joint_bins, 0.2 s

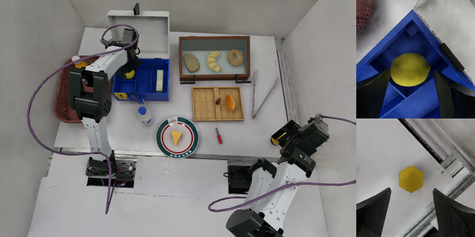R joints -39 31 24 -36 3 4, 149 -435 107, 51 -50 -70, -70 -72 0, 66. L joints -9 124 96 -41 -26 -54, 476 288 58, 36 40 -84, 76 -65 2, 66. Camera -26 25 839, 31 0 -95, 5 -100 2

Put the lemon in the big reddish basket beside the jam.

128 128 128 128 128 128 195 128 129 126 130 128 128 194
